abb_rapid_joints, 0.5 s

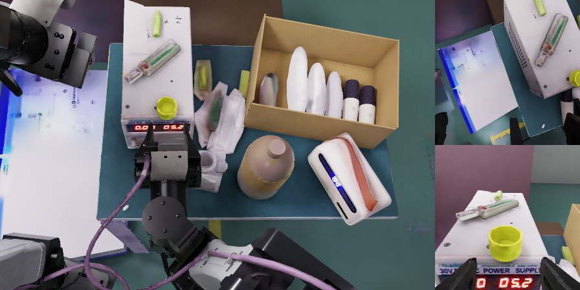R joints 68 109 35 71 48 2, 270 111 166, 94 35 -4, 35 -94 2, 49. L joints 12 75 90 -79 6 12, 277 272 311, 46 0 -89, -2 -100 -1, 90. Camera 4 0 863, 36 4 -93, 31 -95 8
T_ROB_R: MoveAbsJ [68.3,109.3,34.9,70.7,48.0,1.8], vmax, fine, tool0;
T_ROB_R: g_MoveTo 49.3;
T_ROB_L: MoveAbsJ [12.1,74.7,90.2,-78.6,5.9,12.2], vmax, fine, tool0;
T_ROB_L: g_MoveTo 89.6;

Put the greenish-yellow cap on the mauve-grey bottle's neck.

T_ROB_R: MoveAbsJ [68.7,109.6,35.5,71.7,48.5,1.3], vmax, fine, tool0;
T_ROB_R: g_MoveTo 48.4;
